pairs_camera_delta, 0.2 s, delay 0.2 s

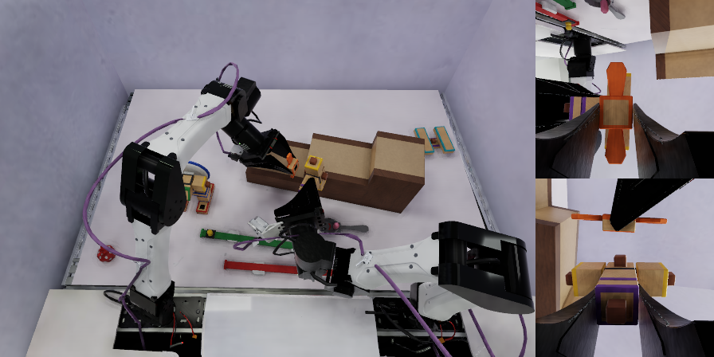R 96 19 727, -14 -84 53, -23 -49 -84, 31. L 50 -32 771, 67 59 45, 46 -81 38, 31. Camera 836, -2 -51 -86

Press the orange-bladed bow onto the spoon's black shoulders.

R: position x=+2 y=+1 z=+0 rotation rx=+0.2 ry=+0.1 rz=+0.6 grip=-31 | L: position x=+0 y=+0 z=-2 rotation rx=-0.1 ry=+0.0 rz=+0.0 grip=-31
